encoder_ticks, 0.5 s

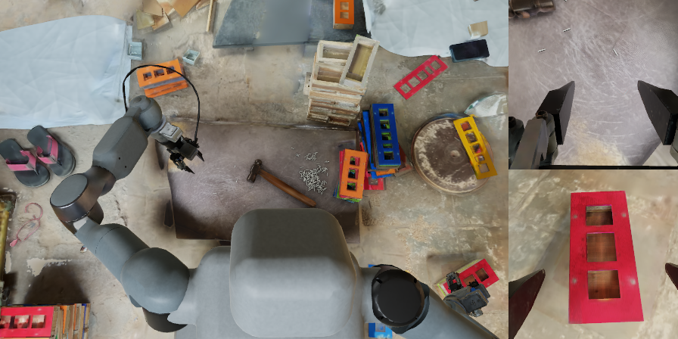R joints -141 35 37 99 102 31 26, 21 -656 94, 28 -60 -75, -88 -47 4, 100. L joints 7 -44 47 -63 -7 -24 77, 434 241 143, -27 -42 -87, -84 54 0, 55. Camera -6 44 1487, 30 0 -95, -1 -100 0
444,2443,2469,3173,3205,2400,2345,100,2133,1553,2580,1332,1968,1776,2926,55

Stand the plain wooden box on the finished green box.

done
